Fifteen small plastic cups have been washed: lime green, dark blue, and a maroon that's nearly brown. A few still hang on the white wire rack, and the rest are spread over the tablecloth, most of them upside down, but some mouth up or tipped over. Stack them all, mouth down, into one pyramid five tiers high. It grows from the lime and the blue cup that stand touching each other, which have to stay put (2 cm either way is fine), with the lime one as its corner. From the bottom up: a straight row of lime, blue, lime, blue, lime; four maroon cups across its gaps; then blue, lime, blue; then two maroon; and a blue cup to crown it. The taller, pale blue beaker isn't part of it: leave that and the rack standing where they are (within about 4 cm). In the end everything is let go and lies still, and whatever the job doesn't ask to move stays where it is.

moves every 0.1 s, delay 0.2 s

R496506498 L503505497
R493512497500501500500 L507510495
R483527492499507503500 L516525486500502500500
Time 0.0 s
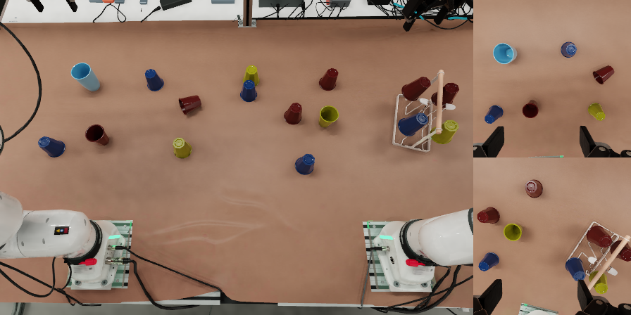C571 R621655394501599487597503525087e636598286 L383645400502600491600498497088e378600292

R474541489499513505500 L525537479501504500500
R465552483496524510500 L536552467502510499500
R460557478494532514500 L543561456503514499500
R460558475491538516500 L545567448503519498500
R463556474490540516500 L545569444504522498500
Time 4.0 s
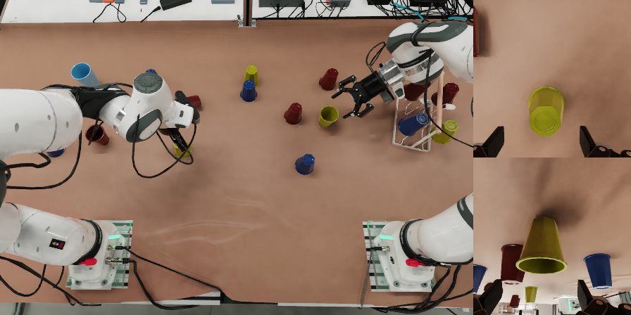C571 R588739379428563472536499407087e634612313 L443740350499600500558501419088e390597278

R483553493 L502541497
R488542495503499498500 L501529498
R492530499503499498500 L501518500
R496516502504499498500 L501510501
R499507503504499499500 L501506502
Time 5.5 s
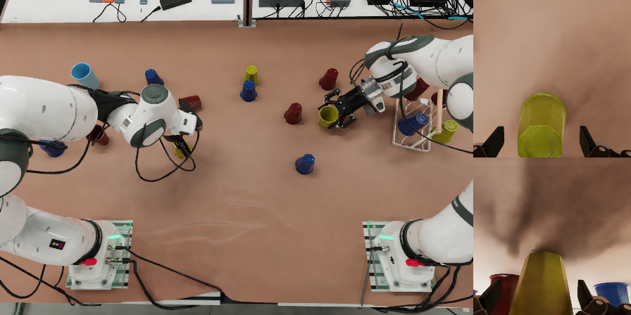C571 R580757377428564473536500407087e630620322 L444753349500600499559499419088e393601289

R501500497
hold
hold
R500498500
R500498500
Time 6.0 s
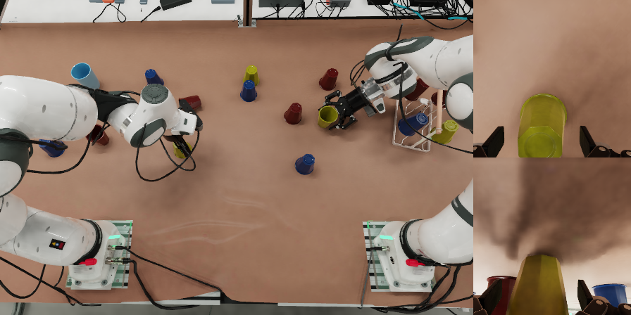C571 R581758377428564473536500407087e630620321 L444753349500600499559499419088e393601290

R500498500
R500498500
R500498500
R500498500
R500498500
R500498500500500500460 L499499499501500500460
R500498500500500500460 L499499499501500500460
R500498500500500500460 L499499499501500500460
R500498500500500500460 L499499499501499500460
R500498500500500500460 L499498499501499500460
R500499499500500500460 L499499499500500500460
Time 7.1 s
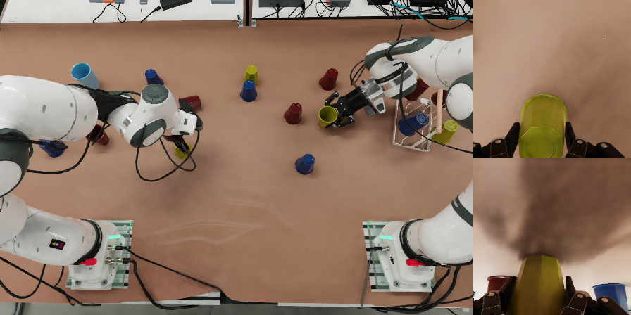C571 R581757377428564473536500407062e630620321 L444753349500600500558500419057e393601289

R500493499499500500460 L498492499500500500460
R500486499 L498485499500500500460
R500471498501500496490 L506467503
R501456497502500493490 L513453506499499500490
R503456492508499480490 L537452519498493500490
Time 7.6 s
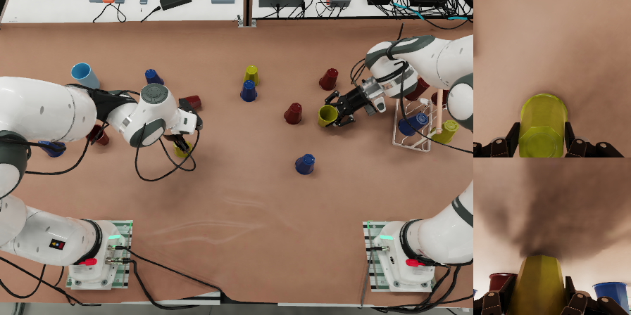C571 R581756377428564473536501407062e630618319 L444751350500600501559501419056e392600288

R506461486514497468490 L561457532498489499490
R507471479518497460490 L580470542496483499490
R505476473520496458490 L590485547495480499490
R506484473518496462490 L593500553494479499490
R508490476517497466490 L594510557493478499490
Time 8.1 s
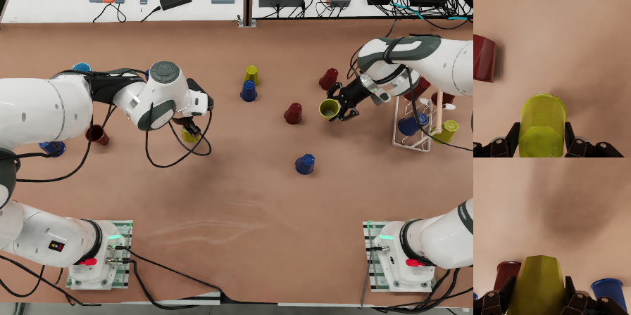C571 R582744377452586483538503407062e628606303 L458733359500600506568504427056e393600284

R511498482514498471490 L592519560493478500490
R512503488513498474490 L590524563494477500490
R510507494512498475490 L581534557495481501490
R508509498512498476490 L572543551495484501490
R506511501512498474490 L550546537495489501490
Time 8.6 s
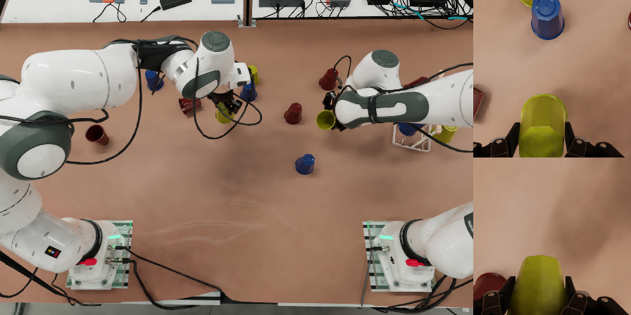C571 R583742368493600501543504410062e627599287 L490730377501600504586502449056e406613303

R504513503513498472490 L531545526495493501490
R505517505513498469490 L514533516496496501490
R504520510513498468490 L504521510496498501490
R501521517511498474490 L500511507497499501490
R499522522509499480490 L500507505497499501490
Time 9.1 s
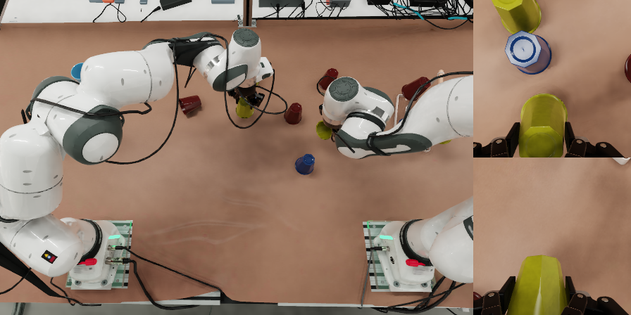C571 R586745362525595516547502412062e623599286 L505742387501600503591500459056e418630315

R499517525506499487490 L499508503497499502490
R502511525505500491490 L498509502497499502490
R502505524504500494490 L500510502497500501490
R502501522504500495490 L502510502
R501500520504499495490 L502507502
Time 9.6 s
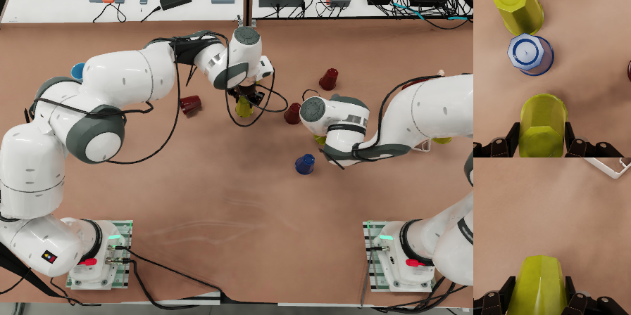C571 R585751362541589522548499412062e614603290 L505742388500600502591501459056e419631316

R501500518504499495490 L502503501
R500502515503499496490
R499503510502500497490 L501496498
R499504506 L500496497
R499502502 L500497497
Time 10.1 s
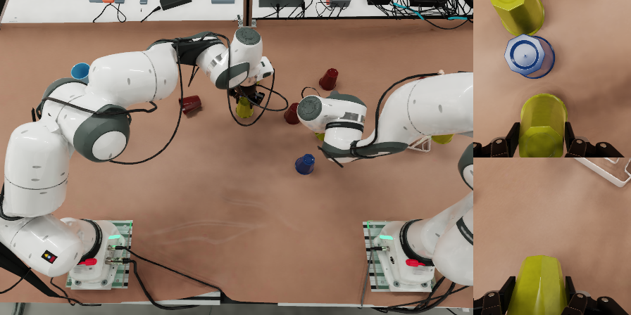C571 R586750366544587524549500413062e612604291 L505745389499600500592501460056e420634317

L498498497
R500498499 L498498498
R501497498 L497498498
R501497498 L497498498
R501497498 L497499498
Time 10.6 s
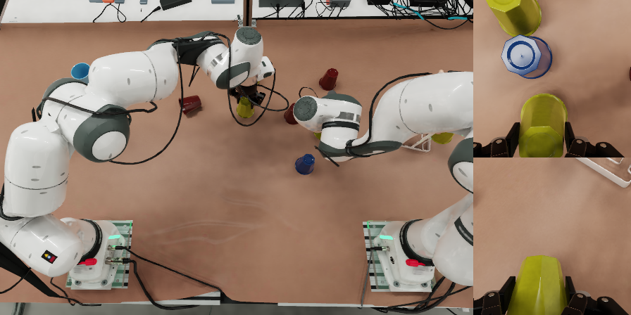C571 R585752367545586525549500413061e610606293 L506745389500600500591500459056e420634317

R501497498 L497499498
R501497498 L498499498
R501497498 L498500498
R501497498 L498500498
R501497498 L499500498
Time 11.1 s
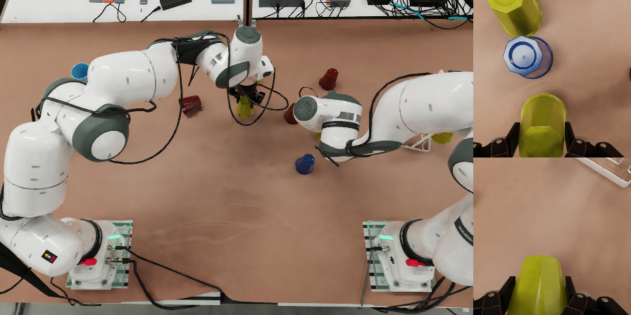C571 R585752367545586525549500413061e610606293 L506744389500600500591500459056e420634318

R501498498
R501498498
R502499497
R502500497
R502501497
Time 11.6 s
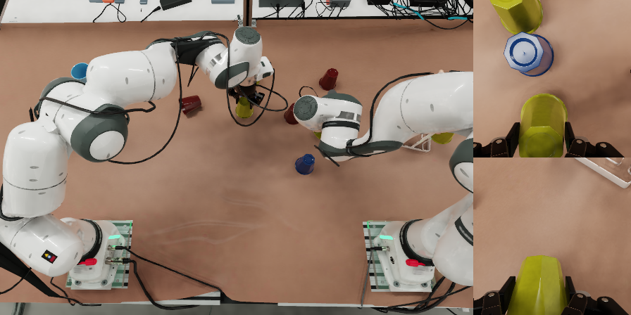C571 R585751368545586525549500413061e611605293 L505744388499600500591501459056e419633317

R501501498
hold
hold
hold
hold
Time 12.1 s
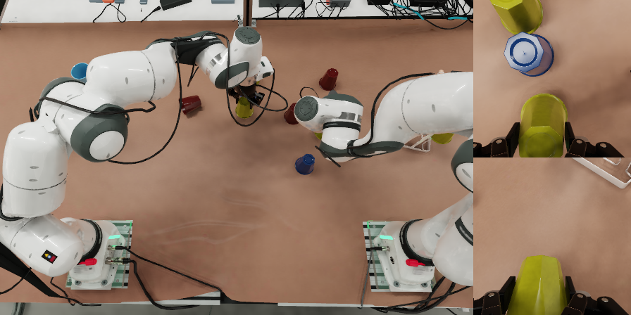C571 R586751367545586525549500413061e611605292 L505744388499600500591501459056e419634317

R499505500 L502505504
R499509500 L502509508
R499517500 L503517513
R499524501 L505525517
R499527502 L506527517
R498528503 L508526517
R498523504 L508519514
R497518505 L507512513
R497513506 L506507511
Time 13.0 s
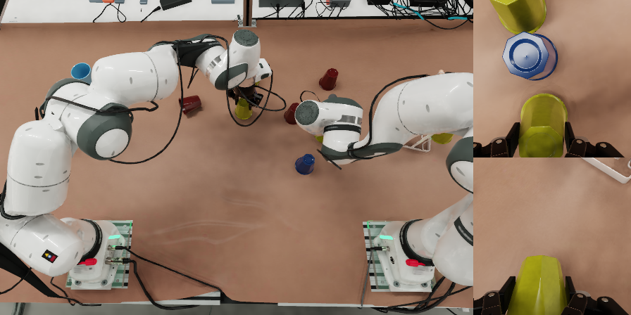C571 R587755365544586525549500413061e610606294 L504750390500600498592500460056e420637319

R496511507 L506504511
R496511508 L505504510
R497510507 L505505510
R497508507 L504505508
R497505505 L503505506
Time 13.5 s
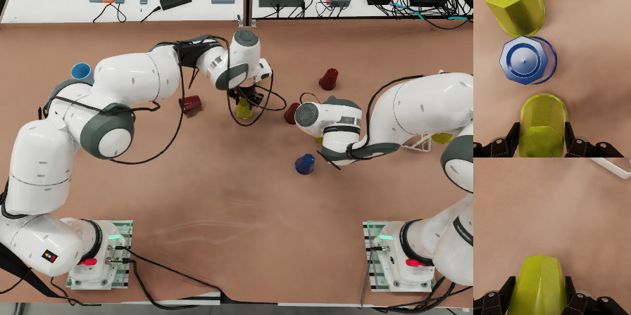C571 R587757365544586525549500413061e608607295 L505751391500600498591499460056e421639320

R498502504 L502504503
R499499502 L501501502
hold
R501498498 L498498500
R501498498 L497499499
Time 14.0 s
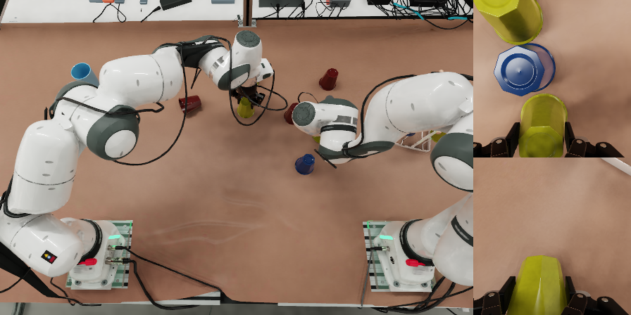C571 R586759367545586525549500413061e606609297 L507753393500600500591500459056e422641321

R501499498 L497499499
R501499498 L497499498
R501498498 L498499498
R501499498 L498499498
R501499498 L498499498
R501499498 L498499498
R501499498 L499499499
R501499498 L499499499
R501498498499500500526 L499499499500499500532
R501498498499500500526 L499498499500499500532
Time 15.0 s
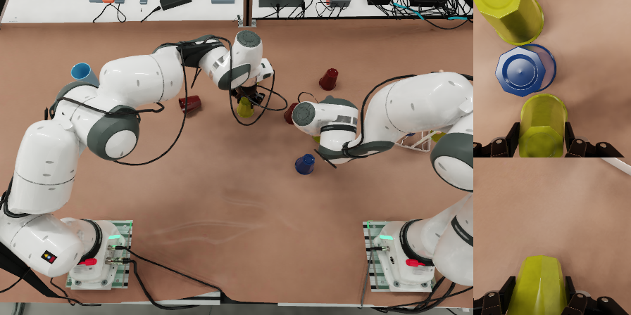C571 R586759367545586525549500413061e606609297 L506752393500600500591500459056e422641321

R501498498499500500526 L499498499500499500532
R501498498499500500519 L499498499500499500524
R498492496499500500507 L499492499500499500513
R496485495 L499486499
R488465490 L498468498
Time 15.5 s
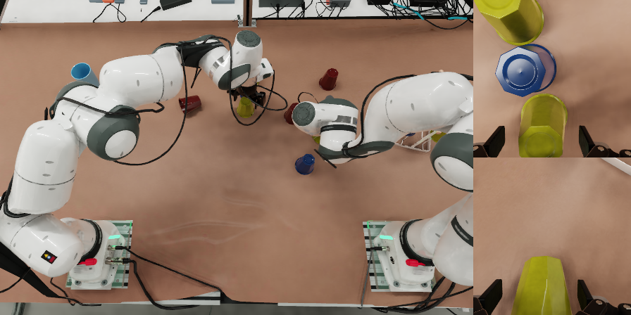C571 R586759367545586525549500413087e607609296 L506752393500600500591500459088e422641320

R480447486 L498452498
R472437474492497507500 L479442493498500501500
R467433464486494513500 L461438488496501501500
R470445456479490521500 L438450481492502503500
R476457451475488525500 L421464474488504504500
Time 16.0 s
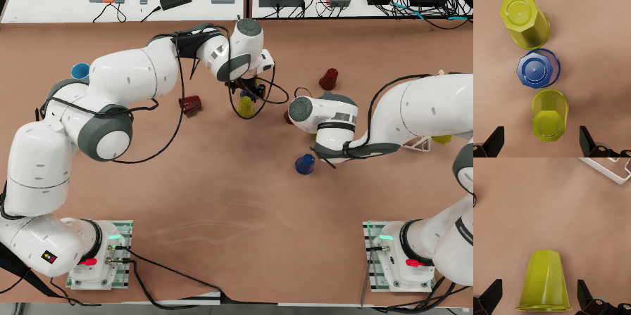C571 R579747364543587523550498413087e612604290 L504739394497600501591503459088e419635318

R482470450474486528500 L413480469485505506500
R481478452475486531500 L412490466483506506500
R479487453477486532500 L414496465482506506500
R477493454479486533500 L417499465482506506500
R481506463484488529500 L419500467482506505500
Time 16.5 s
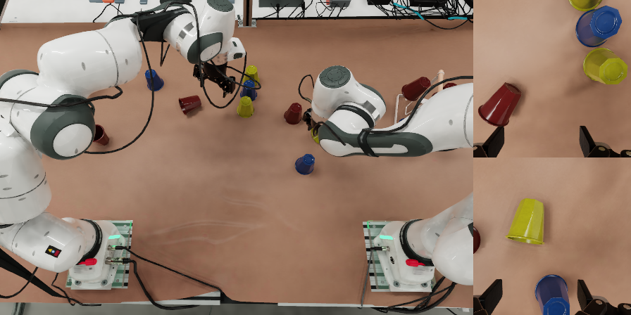C571 R569732346512599495565489425087e627596278 L473726390485598489589509456088e407620313

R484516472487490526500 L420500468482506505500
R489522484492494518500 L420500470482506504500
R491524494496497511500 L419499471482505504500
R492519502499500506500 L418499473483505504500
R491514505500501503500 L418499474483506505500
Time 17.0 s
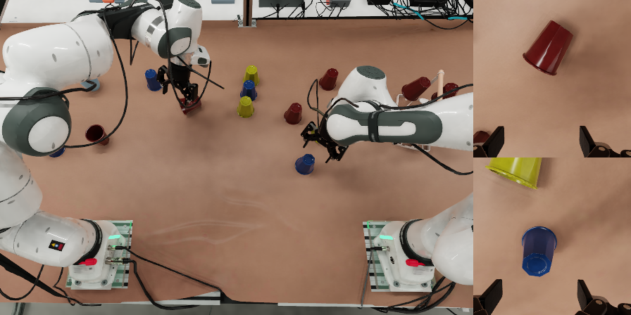C571 R565734332483595474577497437087e632595275 L442726382473592472586510449088e398615311

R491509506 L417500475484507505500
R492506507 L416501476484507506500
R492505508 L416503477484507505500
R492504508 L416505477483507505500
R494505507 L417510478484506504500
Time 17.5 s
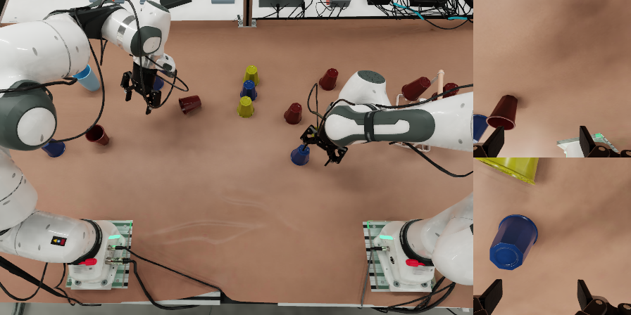C571 R564738331480594472578498438087e630596277 L405725372461579453582507443088e391612311

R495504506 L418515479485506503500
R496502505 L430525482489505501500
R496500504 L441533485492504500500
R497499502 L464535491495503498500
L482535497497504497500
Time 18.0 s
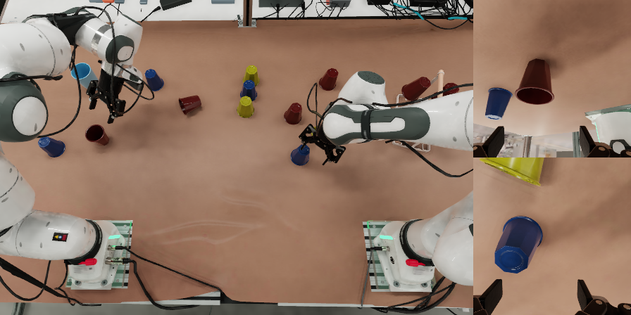C571 R563739332478594473577500437087e628596278 L373728365452565441580504440088e385613313

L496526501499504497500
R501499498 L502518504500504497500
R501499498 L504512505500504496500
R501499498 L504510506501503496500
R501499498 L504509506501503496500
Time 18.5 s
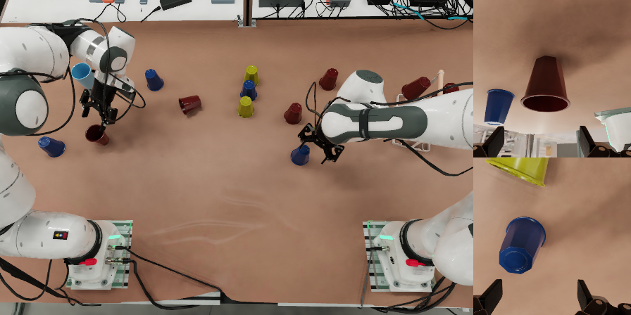C571 R562739333478594474577500437087e628596279 L365735362452562439579502439088e383615315

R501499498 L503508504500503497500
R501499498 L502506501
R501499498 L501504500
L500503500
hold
